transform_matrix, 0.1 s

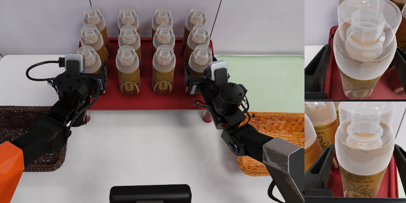R 444 -146 237, 97 23 -7, 23 -97 -1, 79. L 443 163 237, 96 -8 -26, -7 -100 3, 78. Camera -3 -1 862, 46 -1 -89, -1 -100 1
right matrix: 0.070 0.234 0.970 0.444 0.004 -0.972 0.234 -0.146 0.998 -0.013 -0.069 0.237; gripper: 0.079
left matrix: 0.258 -0.071 0.963 0.443 0.008 -0.997 -0.075 0.163 0.966 0.027 -0.257 0.237; gripper: 0.078

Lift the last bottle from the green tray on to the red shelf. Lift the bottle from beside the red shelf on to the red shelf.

right matrix: 0.130 0.234 0.964 0.444 0.039 -0.972 0.231 -0.146 0.991 0.008 -0.135 0.213
left matrix: 0.317 -0.077 0.945 0.443 -0.027 -0.997 -0.072 0.162 0.948 -0.003 -0.318 0.214; gripper: 0.079
